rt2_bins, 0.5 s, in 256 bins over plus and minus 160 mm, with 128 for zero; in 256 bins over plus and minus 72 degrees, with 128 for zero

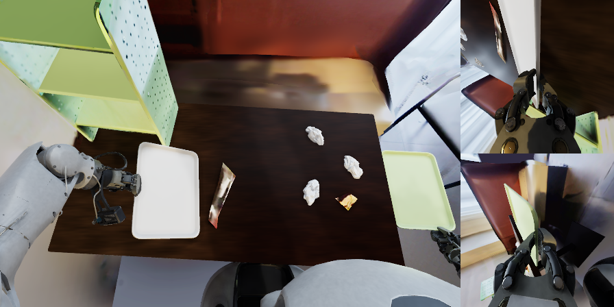R 238 -554 -20, 87 -5 -49, -49 0 -87, 5. L 332 479 134, 4 -45 -89, -7 89 -45, 5. Camera 138 215 866, 39 -2 -92, 1 -100 3

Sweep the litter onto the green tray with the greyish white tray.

0 128 128 128 128 128 128 255 130 125 128 128 129 125 255
